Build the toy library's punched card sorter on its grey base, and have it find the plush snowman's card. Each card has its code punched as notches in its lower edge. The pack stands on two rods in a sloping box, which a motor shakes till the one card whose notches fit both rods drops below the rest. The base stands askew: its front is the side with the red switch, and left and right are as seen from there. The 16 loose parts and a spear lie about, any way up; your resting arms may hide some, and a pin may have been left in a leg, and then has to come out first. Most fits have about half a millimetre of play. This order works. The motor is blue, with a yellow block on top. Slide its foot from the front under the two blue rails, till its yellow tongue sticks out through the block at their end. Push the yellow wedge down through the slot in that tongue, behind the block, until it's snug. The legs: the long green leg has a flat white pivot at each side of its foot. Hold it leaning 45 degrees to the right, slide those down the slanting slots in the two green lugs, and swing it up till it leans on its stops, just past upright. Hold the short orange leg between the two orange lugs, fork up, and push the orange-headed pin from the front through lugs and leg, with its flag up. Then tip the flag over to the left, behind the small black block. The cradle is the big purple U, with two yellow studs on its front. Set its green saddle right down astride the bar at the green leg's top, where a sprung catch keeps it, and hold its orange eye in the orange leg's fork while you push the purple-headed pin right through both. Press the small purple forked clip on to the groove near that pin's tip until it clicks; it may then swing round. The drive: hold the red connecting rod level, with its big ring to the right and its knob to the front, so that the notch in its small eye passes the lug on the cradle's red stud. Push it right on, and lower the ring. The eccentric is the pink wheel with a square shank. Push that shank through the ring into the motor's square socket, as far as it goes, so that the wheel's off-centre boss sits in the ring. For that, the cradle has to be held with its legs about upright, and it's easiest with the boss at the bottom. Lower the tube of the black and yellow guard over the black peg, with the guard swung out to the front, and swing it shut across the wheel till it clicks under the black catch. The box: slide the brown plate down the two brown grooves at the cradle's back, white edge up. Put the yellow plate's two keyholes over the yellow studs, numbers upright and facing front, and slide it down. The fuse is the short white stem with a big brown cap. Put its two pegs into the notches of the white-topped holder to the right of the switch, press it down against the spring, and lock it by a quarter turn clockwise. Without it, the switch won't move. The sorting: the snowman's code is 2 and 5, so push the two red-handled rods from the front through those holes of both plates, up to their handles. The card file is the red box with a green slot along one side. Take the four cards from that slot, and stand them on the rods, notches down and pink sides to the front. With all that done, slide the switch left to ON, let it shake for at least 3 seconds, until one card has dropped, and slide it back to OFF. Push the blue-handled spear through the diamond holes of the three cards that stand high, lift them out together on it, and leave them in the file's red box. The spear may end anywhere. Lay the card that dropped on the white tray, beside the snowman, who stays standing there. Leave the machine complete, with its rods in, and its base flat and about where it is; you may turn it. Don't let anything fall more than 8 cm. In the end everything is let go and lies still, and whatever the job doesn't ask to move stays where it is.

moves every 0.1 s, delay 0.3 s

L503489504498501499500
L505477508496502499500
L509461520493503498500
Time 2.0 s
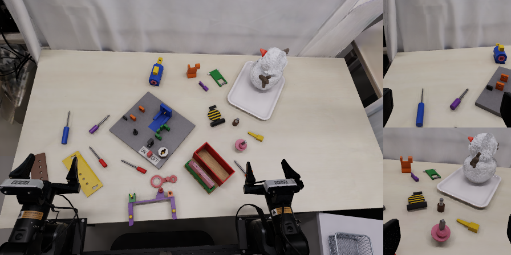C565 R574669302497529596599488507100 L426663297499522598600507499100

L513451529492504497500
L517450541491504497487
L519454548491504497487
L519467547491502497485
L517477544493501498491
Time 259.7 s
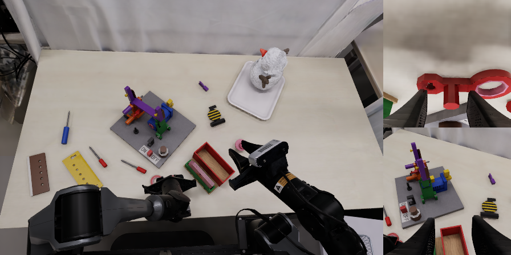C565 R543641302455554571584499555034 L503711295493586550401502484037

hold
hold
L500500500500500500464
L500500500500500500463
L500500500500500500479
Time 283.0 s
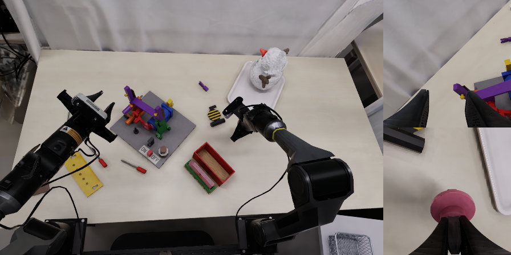C565 R570697346517591539564460565009 L461647335537533587567556450035

R477485511512489503492 L523523498500514503500
R472484509513487504492 L525526493499516502507
R468483507513485505492 L527528490498518502507
R471485506511487505492 L522525490498515501500
R467484503510486507492 L522527486497516500500
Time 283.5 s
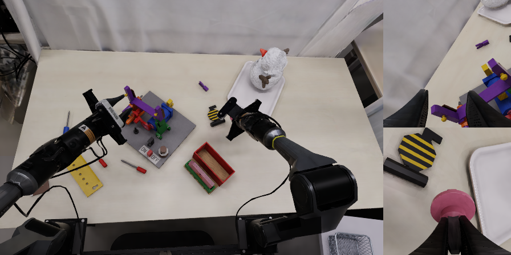C565 R562693350507584554555451568009 L472654336553533578551562440039

R464483500511485508492 L524529482496517500500
R468485499509487506492 L520525484496515500500
R465485496509485507492 L520525479495516499500
R462484492509484508492 L521527475494518498500
R467486492507486507492 L516523478494515498500
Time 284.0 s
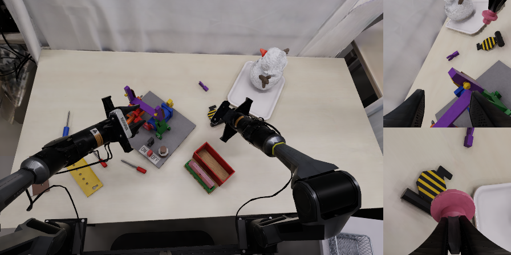C565 R551690350489576564546447571009 L482664331569536563534561428042

R465485488507485508492 L515523474493515498500
R462485484506483509492 L515524470492517497500
R466486486505485508492 L512521474492514497500
R465486482504485509492 L510518473492513496500
R464486477503484509492 L509517472491513496500
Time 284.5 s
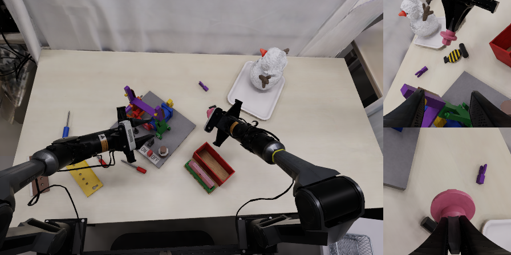C565 R539687345470570565536445575009 L489672322582537543517556419042

R468488479503486508492 L508514476492511496500
R468488475502484509492 L506512478493509497500
R468488472501484509492 L504510481493507497500
R471488473501485509492 L503509483494506497500
R471489469500484508492 L501507488495504498500
